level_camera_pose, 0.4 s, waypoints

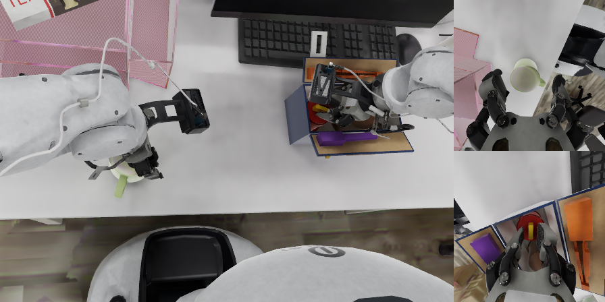R 391 752 273, -36 93 9, 25 1 97, 25. L 31 719 159, 30 95 5, 30 -5 -95, 92. Camera 851, 23 95 22, 97 -24 0
R598688318464593509525501597025 L508680290530595505530495405092

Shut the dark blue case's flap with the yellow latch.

R598678318464593509525501597026 L515681290539592504529492405085
